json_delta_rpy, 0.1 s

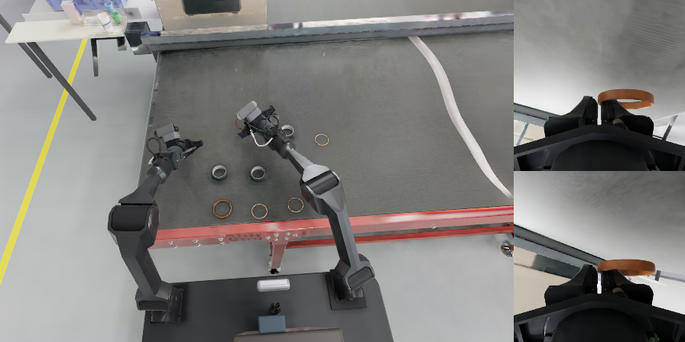R 616 -35 92, 83 31 -46, -48 82 -30, 4. L 530 214 61, 73 -10 -68, -9 97 -24, 3. Camera -96 -6 936, 48 -3 -87, -11 -99 -2

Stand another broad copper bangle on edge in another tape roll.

{"right": {"position": {"x": 3.3, "y": -7.9, "z": 6.1}, "rotation": {"roll": -2.8, "pitch": -2.4, "yaw": 1.2}, "grip": 0.00}, "left": {"position": {"x": -2.2, "y": -1.3, "z": 0.1}, "rotation": {"roll": -2.9, "pitch": 1.2, "yaw": 2.3}, "grip": 0.00}}
